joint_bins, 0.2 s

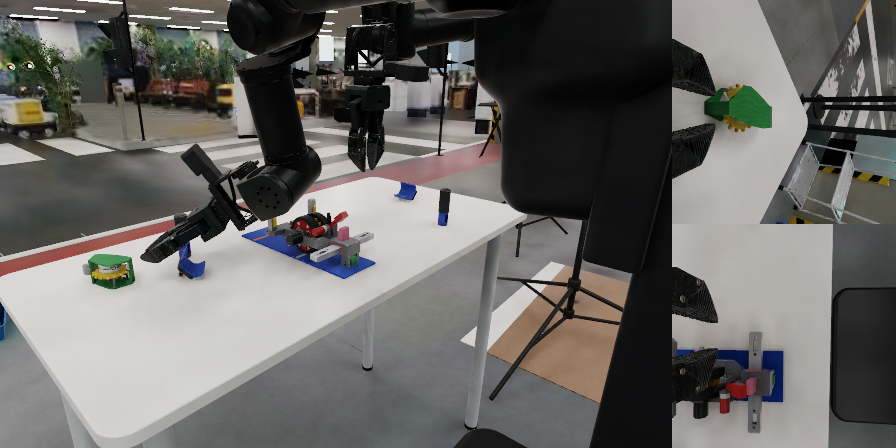R joints -95 -39 98 -111 7 -19 81, 370 -69 199, 0 0 -100, -3 100 0, 27. L joints -94 2 -163 -86 -166 -67 35, 577 326 56, 58 64 -51, 75 -67 1, 29. Camera -232 644 403, 65 -68 -34, -72 -70 0

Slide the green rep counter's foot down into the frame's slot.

128 128 128 128 128 128 128 73 132 130 126 138 126 135 127 80
